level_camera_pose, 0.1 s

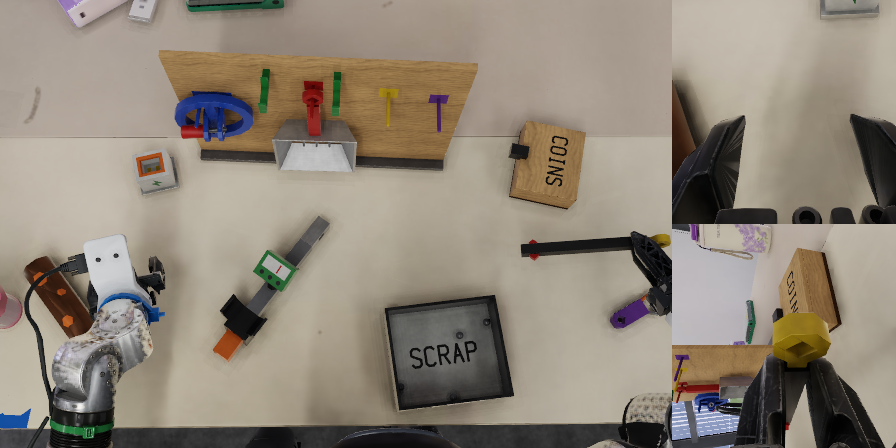R 381 867 241, -42 24 88, 24 96 -15, 12. L -269 896 214, -23 72 65, 96 7 26, 60. Camera 959, 0 96 29, 100 0 0
R595717310458524588524596485012 L433724304477572565596507526060

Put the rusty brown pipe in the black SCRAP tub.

R595717310458524588524596485000 L424722299465567565591507541061
